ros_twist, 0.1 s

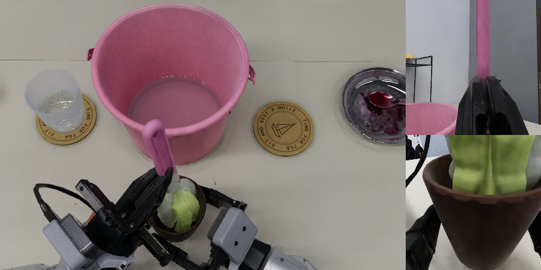R 247 -20 77, 48 87 -10, 88 -48 0, 73. L 244 -12 252, 60 -59 54, -71 -71 2, 2. Camera 82 -59 693, 42 2 -91, 4 -100 0

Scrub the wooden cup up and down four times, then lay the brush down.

right_twist: {linear: {x: 0.001, y: -0.002, z: -0.005}, angular: {x: 0.00, y: 0.00, z: 0.00}}
right_gripper: {position: 0.032}
left_twist: {linear: {x: 0.001, y: 0.001, z: -0.061}, angular: {x: 0.00, y: 0.00, z: 0.00}}
left_gripper: {position: 0.000}
